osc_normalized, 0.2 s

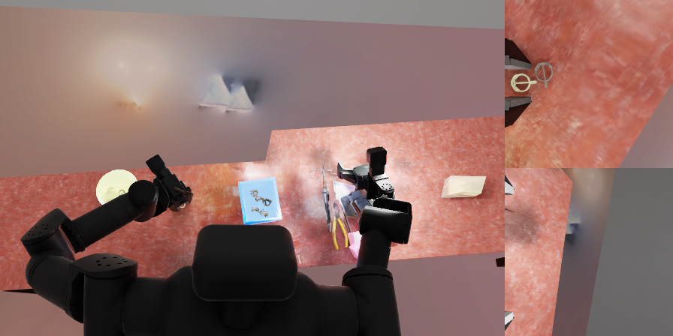R 470 -329 139, 80 21 -57, 27 -96 2, 107. L 329 225 17, 0 0 -100, 61 -79 0, 31. Camera 1 -10 1259, 35 0 -94, 4 -100 1

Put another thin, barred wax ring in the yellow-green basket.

[0.000, 0.000, 0.000, 0.000, 0.000, 0.000, -1.00, 0.001, -0.001, -0.017, 0.000, 0.000, 0.000, 0.41]
